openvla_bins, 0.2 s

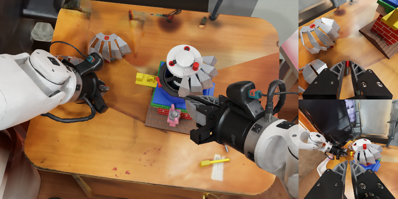R 74 8 749, -62 -35 70, 78 -35 51, 8. L -111 -28 984, 39 2 92, 64 71 -29, 10. Camera 924, 0 -39 -92

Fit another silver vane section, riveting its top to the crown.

125 124 122 125 126 118 29 127 127 121 131 128 127 0
